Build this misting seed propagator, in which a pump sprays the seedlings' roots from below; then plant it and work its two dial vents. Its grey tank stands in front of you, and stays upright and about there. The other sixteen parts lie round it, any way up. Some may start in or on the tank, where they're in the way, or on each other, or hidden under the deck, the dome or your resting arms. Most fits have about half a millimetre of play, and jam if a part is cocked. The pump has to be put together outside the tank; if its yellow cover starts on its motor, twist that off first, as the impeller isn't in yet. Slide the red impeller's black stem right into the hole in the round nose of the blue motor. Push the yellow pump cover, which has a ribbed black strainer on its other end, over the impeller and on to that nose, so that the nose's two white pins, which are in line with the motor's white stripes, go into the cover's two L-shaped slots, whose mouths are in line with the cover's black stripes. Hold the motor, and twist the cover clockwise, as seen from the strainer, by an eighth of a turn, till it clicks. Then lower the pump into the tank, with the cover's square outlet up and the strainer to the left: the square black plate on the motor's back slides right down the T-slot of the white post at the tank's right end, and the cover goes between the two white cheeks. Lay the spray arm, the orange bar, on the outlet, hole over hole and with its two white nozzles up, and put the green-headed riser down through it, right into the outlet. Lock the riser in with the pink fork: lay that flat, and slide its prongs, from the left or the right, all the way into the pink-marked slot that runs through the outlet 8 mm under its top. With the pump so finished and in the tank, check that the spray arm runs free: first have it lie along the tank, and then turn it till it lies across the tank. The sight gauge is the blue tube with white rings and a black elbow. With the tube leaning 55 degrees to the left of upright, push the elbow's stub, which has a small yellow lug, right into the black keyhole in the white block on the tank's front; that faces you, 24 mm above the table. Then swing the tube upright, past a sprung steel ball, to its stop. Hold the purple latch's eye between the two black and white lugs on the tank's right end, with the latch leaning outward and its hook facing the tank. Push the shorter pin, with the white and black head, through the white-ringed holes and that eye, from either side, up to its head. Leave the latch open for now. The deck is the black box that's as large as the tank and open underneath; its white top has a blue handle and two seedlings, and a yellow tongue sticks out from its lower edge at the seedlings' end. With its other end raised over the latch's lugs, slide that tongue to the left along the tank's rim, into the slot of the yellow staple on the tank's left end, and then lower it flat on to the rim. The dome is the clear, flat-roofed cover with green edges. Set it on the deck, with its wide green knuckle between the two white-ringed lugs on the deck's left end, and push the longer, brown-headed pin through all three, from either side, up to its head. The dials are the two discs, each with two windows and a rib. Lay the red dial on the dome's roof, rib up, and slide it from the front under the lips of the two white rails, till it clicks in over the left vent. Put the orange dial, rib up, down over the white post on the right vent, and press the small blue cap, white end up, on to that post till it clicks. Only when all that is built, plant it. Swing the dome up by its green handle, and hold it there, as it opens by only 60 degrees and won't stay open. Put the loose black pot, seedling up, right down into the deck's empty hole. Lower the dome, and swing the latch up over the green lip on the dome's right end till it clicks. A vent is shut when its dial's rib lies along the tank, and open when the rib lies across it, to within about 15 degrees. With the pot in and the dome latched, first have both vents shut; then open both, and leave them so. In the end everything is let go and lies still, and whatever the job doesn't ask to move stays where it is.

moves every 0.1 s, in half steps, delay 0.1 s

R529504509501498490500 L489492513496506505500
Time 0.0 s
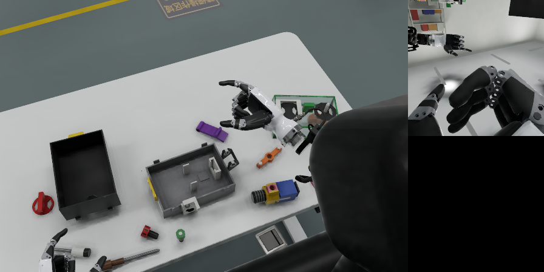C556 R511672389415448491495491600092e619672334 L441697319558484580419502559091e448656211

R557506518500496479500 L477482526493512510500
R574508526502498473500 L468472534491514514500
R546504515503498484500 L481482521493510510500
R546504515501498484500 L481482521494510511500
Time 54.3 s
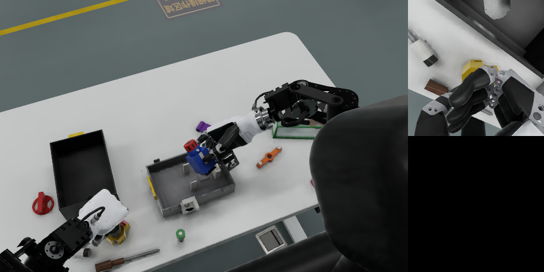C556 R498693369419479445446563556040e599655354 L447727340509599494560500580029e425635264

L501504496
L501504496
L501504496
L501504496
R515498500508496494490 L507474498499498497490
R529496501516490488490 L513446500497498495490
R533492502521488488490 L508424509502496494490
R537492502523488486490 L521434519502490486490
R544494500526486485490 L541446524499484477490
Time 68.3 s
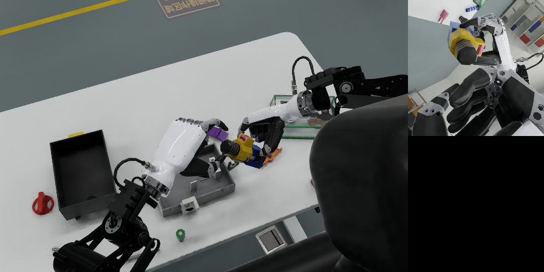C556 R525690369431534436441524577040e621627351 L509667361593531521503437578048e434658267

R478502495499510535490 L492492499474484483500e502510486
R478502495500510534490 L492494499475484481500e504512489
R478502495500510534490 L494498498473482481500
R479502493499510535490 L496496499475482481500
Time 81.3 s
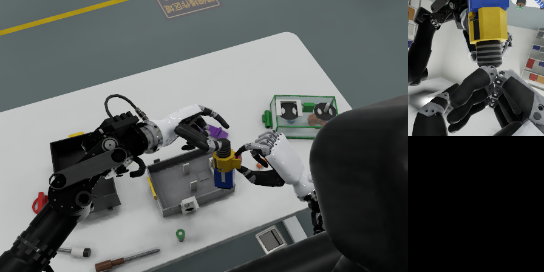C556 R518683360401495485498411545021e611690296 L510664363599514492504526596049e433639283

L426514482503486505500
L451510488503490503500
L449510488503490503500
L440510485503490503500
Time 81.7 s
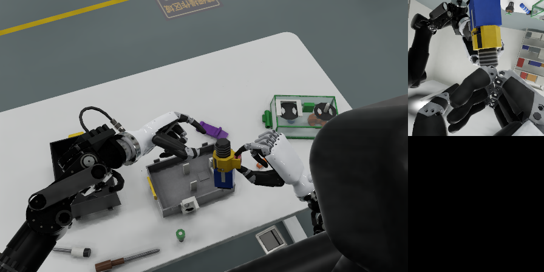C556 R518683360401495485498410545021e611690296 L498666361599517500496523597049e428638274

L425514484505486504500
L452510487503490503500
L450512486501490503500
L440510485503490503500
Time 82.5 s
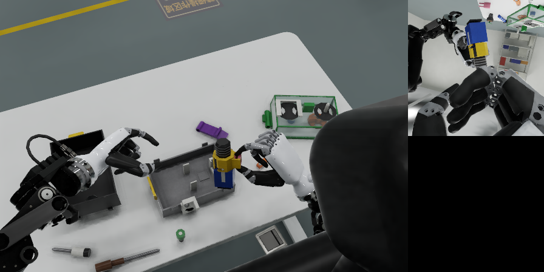C556 R518683360401495485498411545021e611690296 L475670356597521515481517597049e424635258

L426516480503486505500
L449512488501490503500
L449510488503490503500
L440510485505488504500
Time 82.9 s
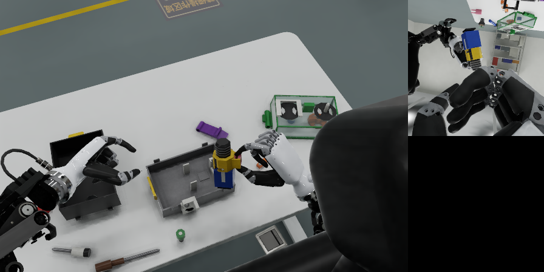C556 R518683360401495485498411545021e611690296 L464672353595523523474513596049e423632251

L426516482503486505500
L451512488501490503500
L451510488503490503500
L440510485505490504500
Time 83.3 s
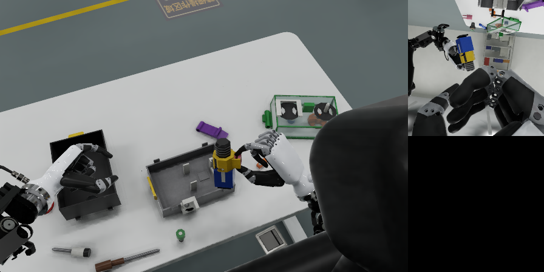C556 R518683360401495485498411545021e611690296 L453674350592524531466510594049e423630246

L426516480503486505500
L452512487501490503500
L454510487501490503500
L442512485505490504500
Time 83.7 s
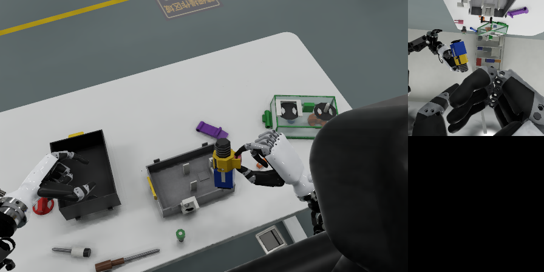C556 R518683360401495485498411545021e611690296 L442676348589526538459507591049e424629243

L430514482504488506500
L452514487501490503500
L461510490501492503500
L465508491501494503500
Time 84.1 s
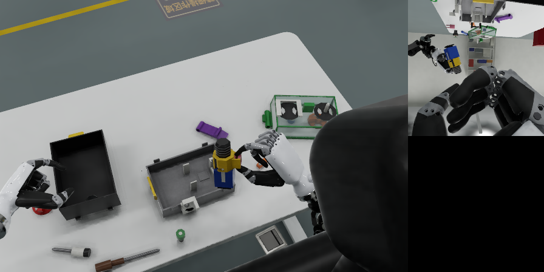C556 R518683360401495485498411545021e611690296 L431678345585527544453503588049e424628241

L465508491501494503500
L473506493502494501500
L479506493
L483506494500496500500
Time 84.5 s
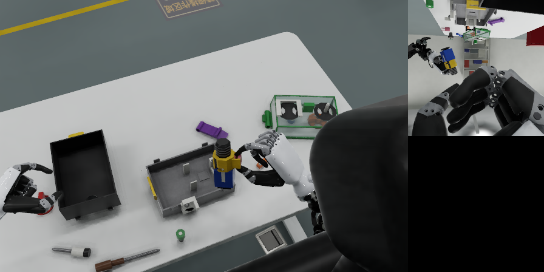C556 R518683360401495485498411545021e611690296 L425679344583528548450502586049e424628240

L487504496
L489504496502498501500
L489502496
L489504496500498500500
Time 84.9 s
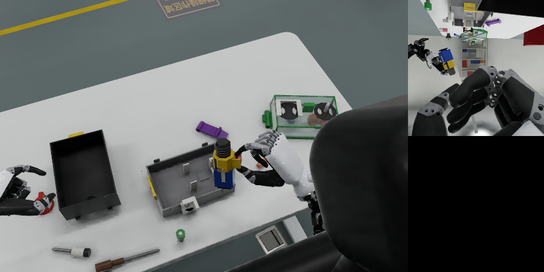C556 R518683360401495485498411545021e611690296 L422679343582528550448501586049e424629240

L490504497
L494504498500498500500
hold
L504502499
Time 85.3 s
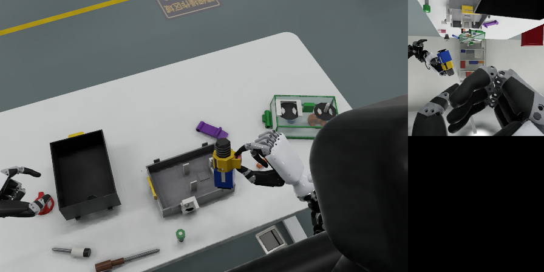C556 R518683360401495485498411545021e611690296 L420680343582528551447500585049e424629240

hold
hold
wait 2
R490510505504494487490
R482522511509490471490
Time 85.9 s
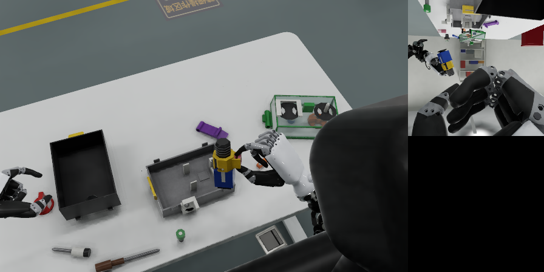C556 R517684360401498483494410544021e612689298 L421680343582528551447501585049e424629240

R478522516511488466490
R480522517511488466490
R480520517511486466490e523480564
R478522516511486466490e525474571
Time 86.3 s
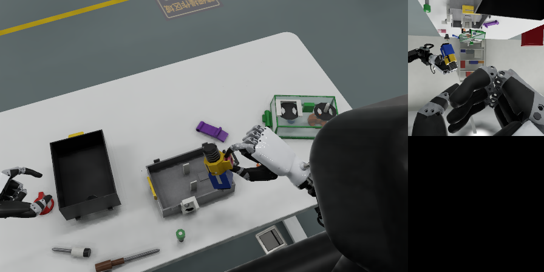C556 R513689363405521476471412537021e614688305 L421680343582528551447501585049e424629240

R477522514514486464490
R479522512513488466490
R479520514513488466490
R476522515511488466490e505460577
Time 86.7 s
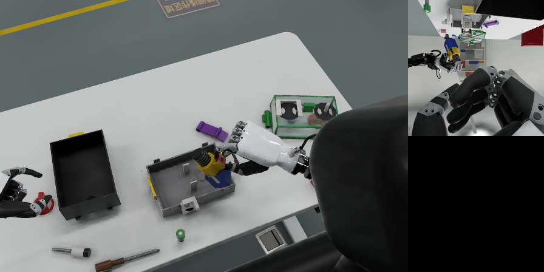C556 R508695366418549470444421525021e617682320 L421680343582528551447501585049e424629240

R476520515511488466490e501454582
R480524517514488464490
R479524519514488464490
R478524516511488466490e474456567
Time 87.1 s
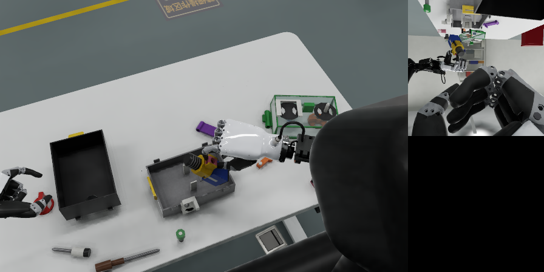C556 R504700369435569468424436514021e614675333 L421680343582528551447501585049e424629240

R478524516511488466490
R479524519512488464490
R476522517512488464490
R474520517513488466490
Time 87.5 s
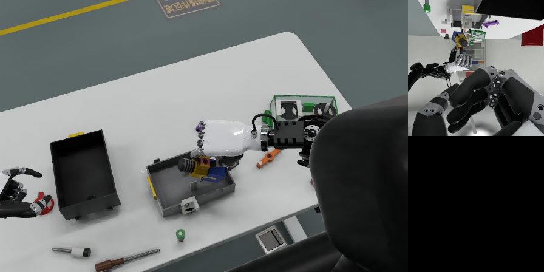C556 R500705372455584469411454504021e608668344 L421680343582528551447501585049e424629240

R474522515513486466490
R476522515511488466490
R484512512507494479490
R485510508506494483490
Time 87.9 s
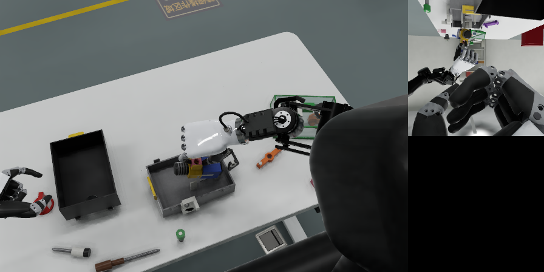C556 R495709374479594473403476493021e596658353 L421680343582528551447501585049e424629240

R489516509506492481490e457456522
R485512508508492482490e455452521
R490508511507496485490
R491508508504498487490
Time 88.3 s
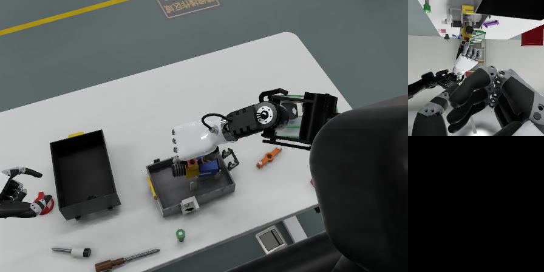C556 R493712376492597476401489488021e588651356 L421680343582528551447501585049e424629240

R492510506504496487490
R490510505504494487490e460464508
R489510507505496485490e456458507
R494504511507498490490
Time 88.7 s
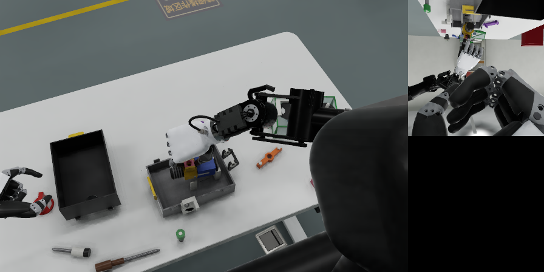C556 R491714377502598478401499485021e582647356 L421680343582528551447501585049e424629240

R497500503
hold
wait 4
R502500501494496500490
R501502503489490503490
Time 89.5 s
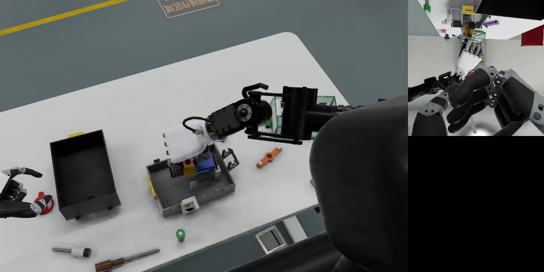C556 R491714377504598479401500484021e579645357 L421680343582528551447501585049e424629240

R501502504489490503490
R501502503489490503490e479484500
R500500500487488502490e473482498
R504502508489488501490
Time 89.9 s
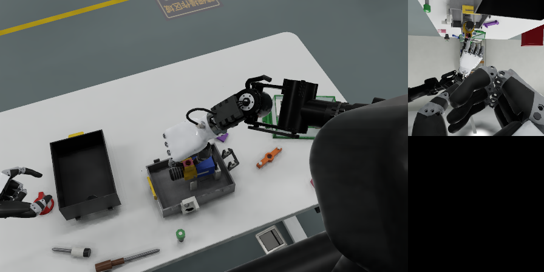C556 R492715377504595469403496475021e576644356 L421680343582528551447501585049e424629240

R499500504493494502490
hold
hold
hold
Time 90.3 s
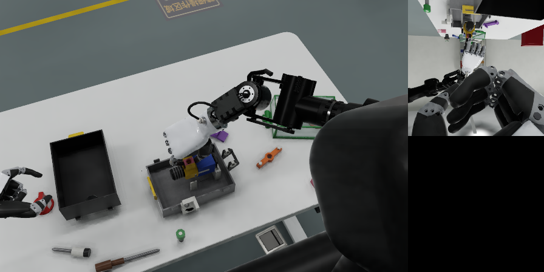C556 R491715377504594466404495473021e573644356 L421680343582528551447501585049e424629240

hold
hold
hold
hold
R501498498498498499490
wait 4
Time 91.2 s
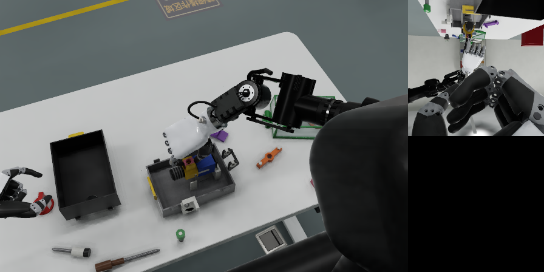C556 R491715377505594466404495472021e572643356 L421680343582528551447501585049e424629240

hold
R500500500
R500504500
R500508500
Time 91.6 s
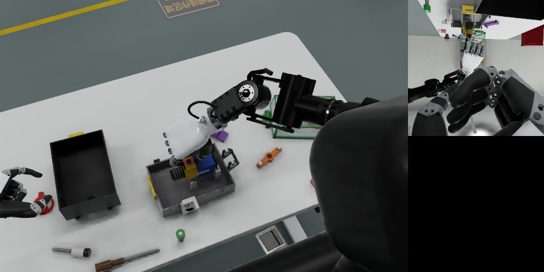C556 R492715377505594466404495472021e572643355 L421680343582528551447501585049e424629240

R500510500
R500512500
R500512500
R501512498e492494499
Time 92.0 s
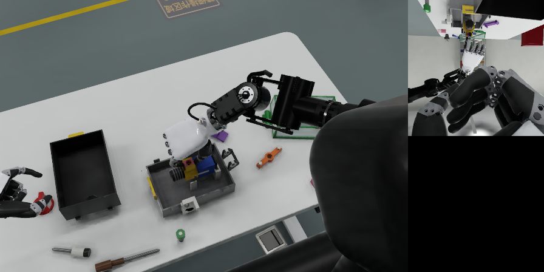C556 R491716377505594466404495472021e571643355 L421680343582528551447501585050e424629240

R501510498e494494500
R500508500
R500508500
R500510500
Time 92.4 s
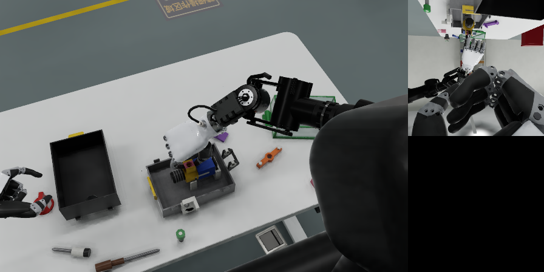C556 R492719377505594466404495472021e570643355 L421680343582528551447501585050e424629240

R500512500
R498512499
R500510500
R501510498
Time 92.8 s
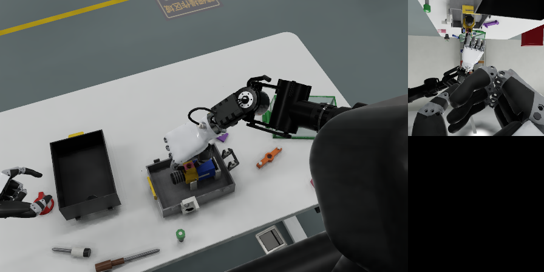C556 R492721377505594466404495472021e569645354 L421680343582528551447501585050e424629240

R501512498
R498512499
R498512499501500496490e485496495
R499512497e483494494
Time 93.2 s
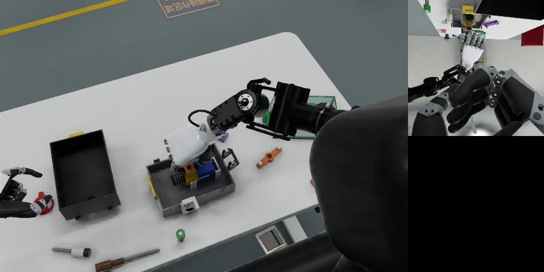C556 R491722377505594465404495473021e568646353 L421680343582528551447501585050e424629240

R500500500500500500490
R500500500
hold
hold
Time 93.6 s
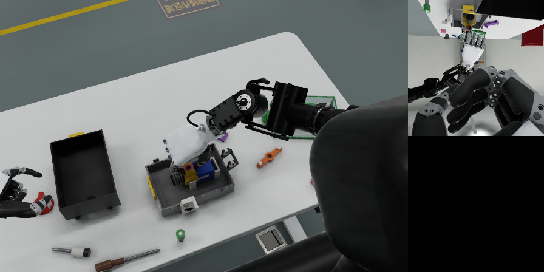C556 R491722377505594466404495473021e567645353 L421680343582528551447501585050e424629240

hold
hold
R500498500500500500534
R498498499501500498534
R498498499501500498524
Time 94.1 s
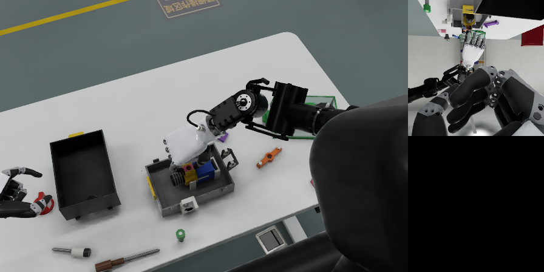C556 R491722377505594465404495473033e567645353 L421680343582528551447501585050e424629240

R500500500500500500506
R509466480
R515434459
R511448472
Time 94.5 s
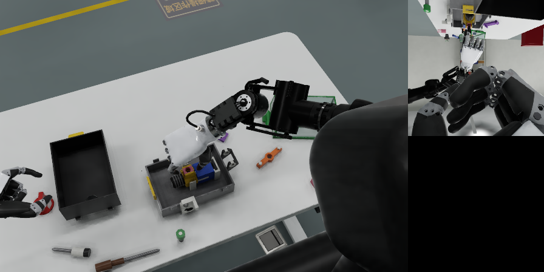C556 R492716373506594465404496473045e570641355 L421680343582528551447501585050e424629240

R504480493
hold
hold
hold
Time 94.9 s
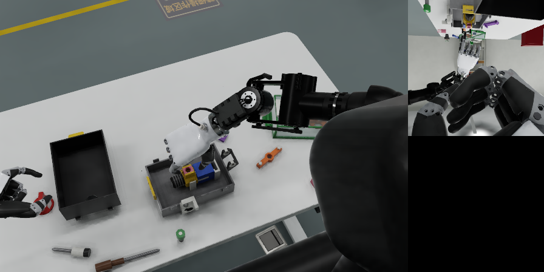C556 R493714372505594465404496473045e577635358 L421680343582528551447501585050e424629240

R525486508496512501500
R549472518489524501500
R542476520491520501500
R544486519489520501482
R557492518485528501482
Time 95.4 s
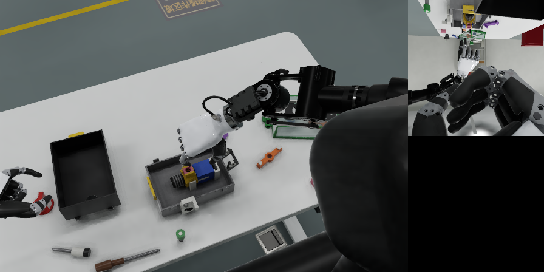C556 R501710375499591458401493487042e586633359 L421680343582528551447501585050e424629240

R569506528485534501491
R567520526485532501500
R542516514490518499500
R544516514490520499500
